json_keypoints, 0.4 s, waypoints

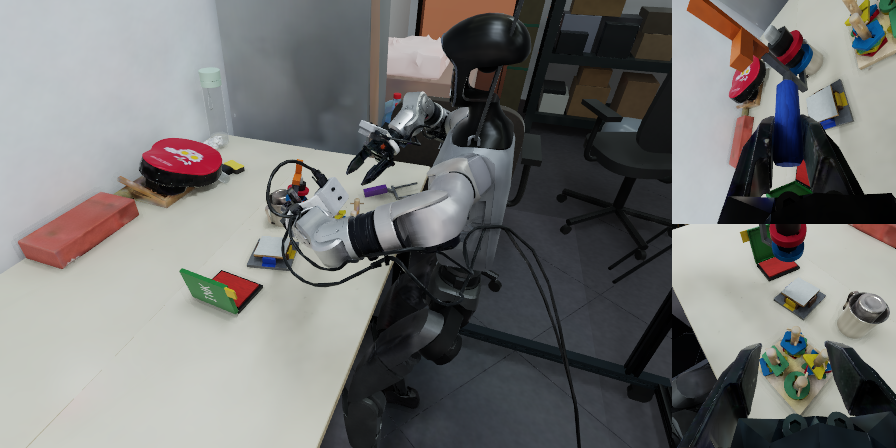R 235 -32 166, 48 67 -56, 81 -58 0, 54. L 295 193 193, 59 -71 -38, -59 -6 -81, 20. Camera -16 792 627, 28 -77 -57, -94 -35 0
{"right": {"points": [177.7, -113.2, 233.3, 205.1, -11.0, 165.7, 265.1, -53.8, 165.6]}, "left": {"points": [224.0, 279.0, 238.2, 283.1, 192.2, 176.7, 306.7, 194.7, 208.9]}}

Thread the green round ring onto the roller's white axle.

{"right": {"points": [169.5, -123.0, 211.2, 203.5, -25.9, 139.1, 260.3, -74.4, 139.3]}, "left": {"points": [223.9, 278.9, 238.2, 286.6, 192.5, 181.6, 302.9, 194.2, 203.9]}}
